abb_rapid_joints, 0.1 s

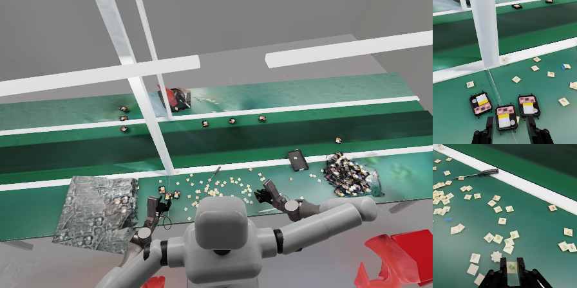R joints -39 108 -21 -126 67 -23 -14, 336 -235 50, 65 50 -57, 60 -80 -2, 14. L joints 60 52 -12 -128 -40 1 6, 345 282 58, 86 -29 -42, -32 -95 0, 46. Camera -179 17 1318, 57 -3 -82, -9 -100 -2
T_ROB_R: MoveAbsJ [-38.6,108.2,-21.1,-125.9,67.2,-22.8,-13.8], vmax, fine, tool0;
T_ROB_R: g_MoveTo 14.1;
T_ROB_L: MoveAbsJ [60.2,52.5,-12.3,-128.2,-40.5,0.6,6.1], vmax, fine, tool0;
T_ROB_L: g_MoveTo 46.1;

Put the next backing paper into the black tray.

T_ROB_R: MoveAbsJ [-33.5,111.5,-23.8,-119.2,77.2,-25.0,-7.1], vmax, fine, tool0;
T_ROB_R: g_MoveTo 8.8;
T_ROB_L: g_MoveTo 45.8;
